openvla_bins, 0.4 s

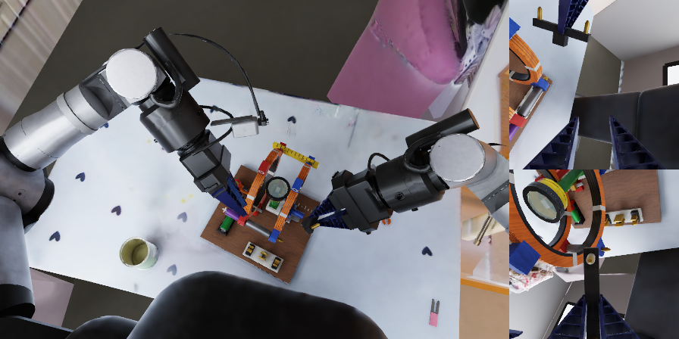R 122 99 662, -64 36 68, 56 82 10, 14. L -21 66 593, 59 73 33, 3 40 -92, 33. Camera 915, 0 -37 -93

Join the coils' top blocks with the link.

89 126 105 131 94 114 0 128 128 128 128 128 128 83
